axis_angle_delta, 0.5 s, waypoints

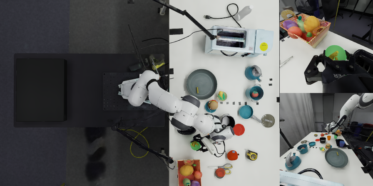R 414 -447 71, -63 -43 -64, -57 82 1, 77. Camera -50 -53 1992, 2 1 -100, 100 -1 2

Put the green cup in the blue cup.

position: 0.1 0.0 6.0; rotation: -0.47 -0.17 -0.87 0.2; gripper: 3.7
